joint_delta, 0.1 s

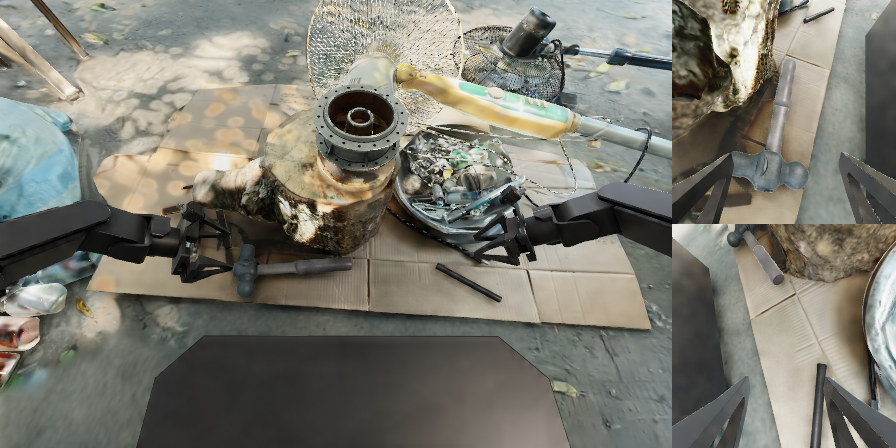R joints -44 45 82 -46 -50 65 -2, 494 -279 189, 1 77 -64, 85 -34 -40, 58. L joints 39 -51 -78 66 35 -48 11, 476 253 201, 13 -77 -62, -95 -27 15, 83. Torso joints 328. Base. Camera 219 23 760, 50 0 -87, 0 -100 0

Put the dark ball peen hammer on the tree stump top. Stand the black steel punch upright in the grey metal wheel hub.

R488503527456441432627502 L490493501568502580405501 B500500500
